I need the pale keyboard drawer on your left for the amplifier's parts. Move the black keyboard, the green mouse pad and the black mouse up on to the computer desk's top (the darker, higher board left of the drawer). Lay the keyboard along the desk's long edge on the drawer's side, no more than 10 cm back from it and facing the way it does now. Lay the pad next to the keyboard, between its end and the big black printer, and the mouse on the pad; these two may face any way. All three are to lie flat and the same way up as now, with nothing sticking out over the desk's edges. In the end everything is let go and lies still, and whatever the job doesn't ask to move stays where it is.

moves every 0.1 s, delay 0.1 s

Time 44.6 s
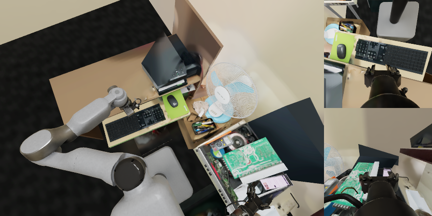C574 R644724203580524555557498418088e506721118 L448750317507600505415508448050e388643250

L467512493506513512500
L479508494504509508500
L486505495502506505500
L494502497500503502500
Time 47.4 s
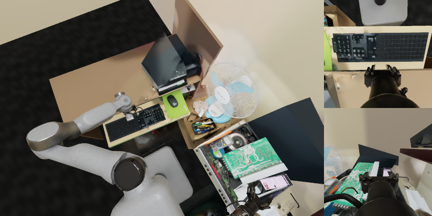C574 R644724203580524555557498418088e506721118 L443764320495599511408499461050e390644258

L500504501
L500505500
L500505500
L500500500
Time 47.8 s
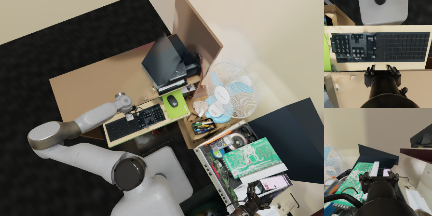C574 R644724203580524555557498418088e506721118 L443765321495599511408499461050e390645258

hold
L500499500
L500498499
L500498499
L500498499
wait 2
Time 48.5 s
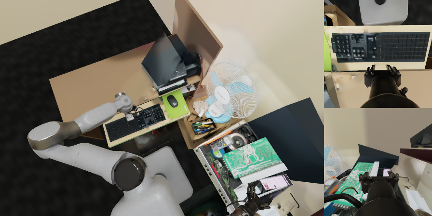C574 R644724203580524555557498418088e506721118 L443764321495599511408499461050e390645258

hold
L502499492
L506501485
L508503480
L508505479
L509506474
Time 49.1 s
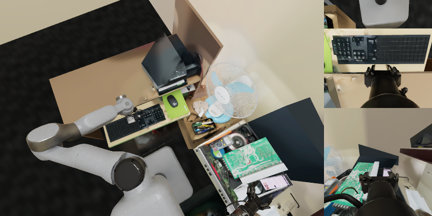C574 R644724203580524555557498418088e506721118 L445764317494599514408500460050e389645256

L511506470
L512506468497501498500
L511504469496501498500
L509502471496501499500
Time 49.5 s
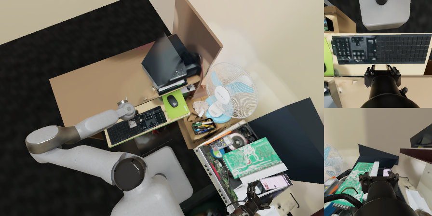C574 R644724203580524555557498418088e506721118 L447764314494599516408500460050e389645254

L510506467495501499500
L508507473496501499500
L504507485
L504506483
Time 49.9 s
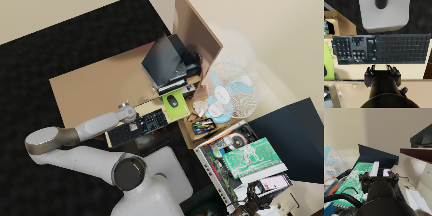C574 R644724203580524555557498418088e506721118 L449765308494599515408500460050e388644253

L505503481496501499500
L506502479496501499500
L506501480496501499500
L503501486
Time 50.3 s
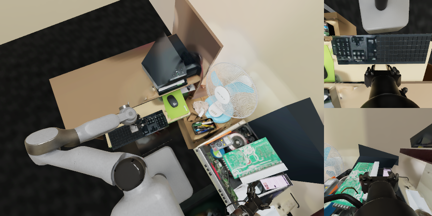C574 R644724203580524555557498418088e506721118 L450765304495599513408500461050e388644253

L502502491
L501502493
L501502493
L501502493
L500500500500500500500
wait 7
L500495500502498498500
L500490500504497496500
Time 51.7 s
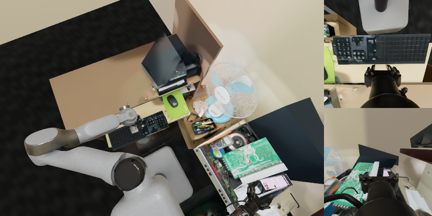C574 R644724203580524555557498418088e506721118 L451764304496599514408501460050e388643248

L500479500508493491500
L500471501512491488500
L499476488514489487500
L501484476514489486500
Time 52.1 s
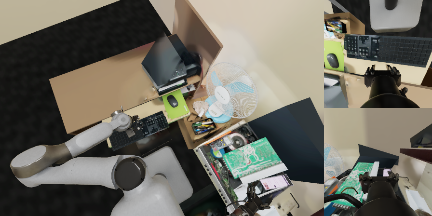C574 R644724203580524555557498418088e506721118 L451755303509595530415523452050e388639226

L502493460513487485500
L502497454514486485500
L503500449513486484500e530465434
L502500449513486484500e518456475
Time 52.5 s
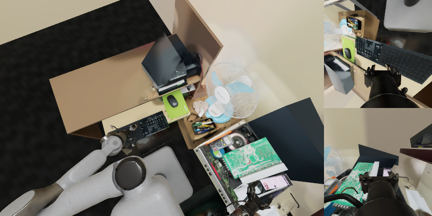C574 R644724203580524555557498418088e506721118 L454752289522582553434553447050e395631196

L497502447512487485500
L497505444511488485500
L497507451512487485500e497507503
L498510455512487485500e493525505
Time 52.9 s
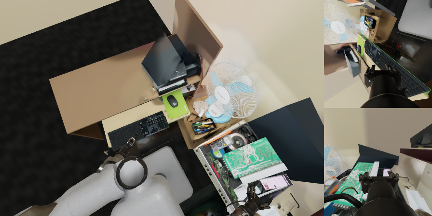C574 R644724203580524555557498418088e506721118 L454750271527562574459577451050e398626190

L501518469512489485500
L501525481512489485500
L500526492513488486500e498569505
L502528494513489486500e502571510
